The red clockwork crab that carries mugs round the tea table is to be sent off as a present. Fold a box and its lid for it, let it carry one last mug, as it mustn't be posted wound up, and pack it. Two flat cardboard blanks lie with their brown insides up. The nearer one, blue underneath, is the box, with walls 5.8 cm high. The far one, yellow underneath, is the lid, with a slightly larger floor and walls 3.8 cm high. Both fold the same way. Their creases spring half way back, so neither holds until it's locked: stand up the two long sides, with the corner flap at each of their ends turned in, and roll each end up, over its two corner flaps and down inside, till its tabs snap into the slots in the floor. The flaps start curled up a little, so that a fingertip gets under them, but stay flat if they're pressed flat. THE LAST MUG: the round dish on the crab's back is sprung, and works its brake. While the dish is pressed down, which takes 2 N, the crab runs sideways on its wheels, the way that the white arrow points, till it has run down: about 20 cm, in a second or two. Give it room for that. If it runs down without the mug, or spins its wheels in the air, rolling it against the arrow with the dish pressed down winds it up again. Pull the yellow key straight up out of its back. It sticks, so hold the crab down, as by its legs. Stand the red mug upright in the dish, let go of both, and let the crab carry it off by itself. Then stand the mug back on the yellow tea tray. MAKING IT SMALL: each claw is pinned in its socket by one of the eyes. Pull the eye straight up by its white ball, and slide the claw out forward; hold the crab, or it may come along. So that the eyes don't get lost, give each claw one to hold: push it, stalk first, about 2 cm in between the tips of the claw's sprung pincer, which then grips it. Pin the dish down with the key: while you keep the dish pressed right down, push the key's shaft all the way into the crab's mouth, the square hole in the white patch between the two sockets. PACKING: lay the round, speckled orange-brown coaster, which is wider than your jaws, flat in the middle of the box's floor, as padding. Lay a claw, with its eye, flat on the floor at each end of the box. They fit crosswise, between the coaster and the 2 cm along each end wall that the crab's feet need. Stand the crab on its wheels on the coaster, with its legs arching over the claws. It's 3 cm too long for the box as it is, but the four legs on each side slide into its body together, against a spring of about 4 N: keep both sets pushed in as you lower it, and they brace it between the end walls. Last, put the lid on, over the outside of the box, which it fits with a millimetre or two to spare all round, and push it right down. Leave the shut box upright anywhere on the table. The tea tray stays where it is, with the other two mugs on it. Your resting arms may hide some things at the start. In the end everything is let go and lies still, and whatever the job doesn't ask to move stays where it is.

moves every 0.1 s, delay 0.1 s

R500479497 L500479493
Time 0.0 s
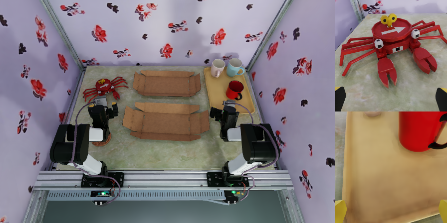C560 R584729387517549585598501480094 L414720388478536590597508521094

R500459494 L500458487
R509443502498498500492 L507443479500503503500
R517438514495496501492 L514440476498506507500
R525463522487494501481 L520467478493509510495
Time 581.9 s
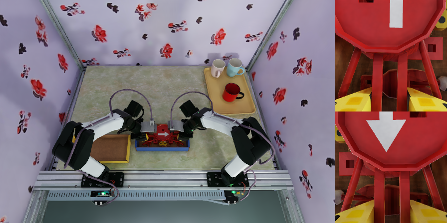C560 R519733349458591499499500600029 L477732349547588501503499400030

R502501533 L484504533498502507490
R502501532498500498490 L483503531498502507490
R499501530498501498490 L480503530498502507490
R497501527497502498490 L477503527497503507490
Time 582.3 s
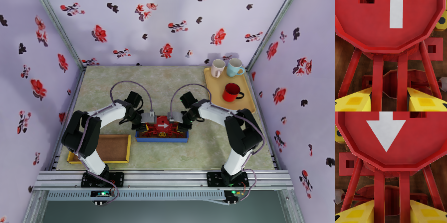C560 R518733361457590501501499600029 L476732362547588502502501400030

R490501523497502498490 L471503523496503507490
R485501520496502498490 L466504520496504508490
R489501509496502498490 L470504508495503508490
R487501503495502498490 L469504503494503507490
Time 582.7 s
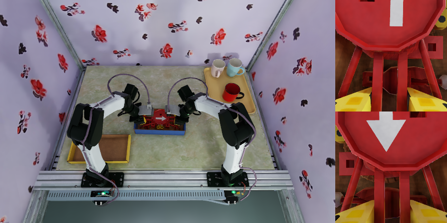C560 R514733373457590504502496600029 L471731374547588503500504400030

R485501497494503497490 L468505497494504507490
R481501498494503497490 L467505498494504507490
R487501495494502497490 L472505494493503507490
R490501493494502497490 L475505492493503507490
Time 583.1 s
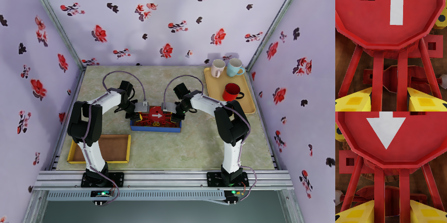C560 R510733375457590505504496600029 L467731377547588503499504400030

R492502492494502497490 L477505492493503507490
R490501493494502497490 L476505492493503507490
R491501493494502497490 L476505492493503507490
R491502492494502497490 L476505491493503507490
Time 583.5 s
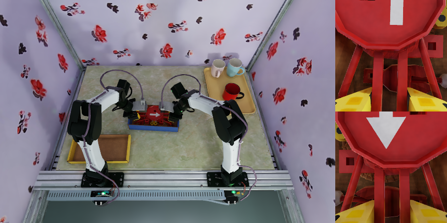C560 R507733376457590506505496600029 L464731379547588503498504400030

R492502492494502497490 L477505491493503506490
R492502492493502497490 L477505490493503506490
R494502491493502497490 L480506489493503506490
R497502490493501497490 L483505488493502506490
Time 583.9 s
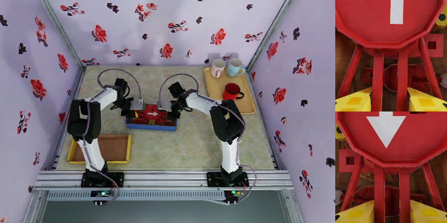C560 R504733377457590506506496600029 L461731380546589503497505400030

R499501489493501497490 L486505486492502506490
R500501489494501497490 L487505486492502506490
R499501489494501497490 L487505486492502506490
R500501489494501497490 L487505486492502506490
R500501489493501497490 L487505486492502506490
R500501489494501497490 L488505485492502506490
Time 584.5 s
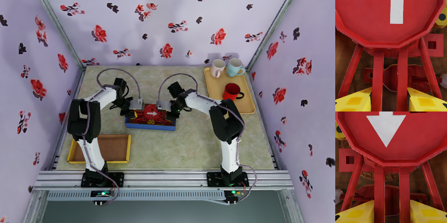C560 R504733378457590506506496600029 L460731381546589502496504400030

R500501489494500497490 L489505485493501506490
R500501489494500497490 L490505484493501505490
R500501489494500497490 L490505484493501505490
R500501489494500497490 L490505484493501505490
R500501489494500497490 L491505484493501505490
R500501489494500497490 L491505484493501505490
R501501489494500497490 L491505484493501505490
R500500490494500497490 L494503485493501505490
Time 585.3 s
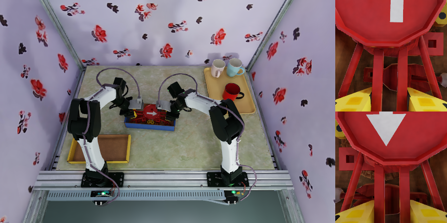C560 R503733378457590506507496600029 L459731381546589502496504400030

R500498491495500497490 L498501487493501505490
R501498491495500497490 L498501487493501505490
R501497492495501497490 L499499488493501505490
R500496493495500498490 L502497488494501505490
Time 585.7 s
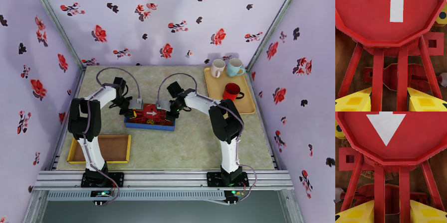C560 R503733378457590506508497600029 L459731381545589501495503400029

R500496493496500498490 L503496489494501505490
R500496493496500498490 L504496488494501504490
R501497492496500498490 L504498487494500504490
R501497492496500498490 L504498486494500503490
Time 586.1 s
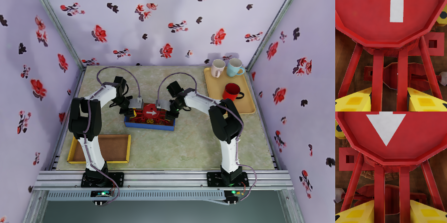C560 R503732378457590506508497600029 L459731382544590500494503400029

R501497492496499497490 L503498486494500503490
R501499492496499498490 L504500486494500503490
R501501492496499498490 L504501486494500503490
R501503492496500498490 L504503486494500503490
R501505492496499498490 L504505486494500503490
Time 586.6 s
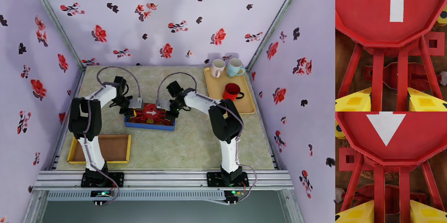C560 R503732378458590506508498600029 L459731382544590500494503400029

R502504491496499498490 L504504486494500503490
R502504491496499498490 L504503486494500503490
R502503491496499498490 L504502486495500503490
R502503491496499498490 L504502486495500503490
R502503491496499498490 L504502486495500503490
R502503491496499498490 L504502486495500503490
R502503491496499498490 L504502486495500503490
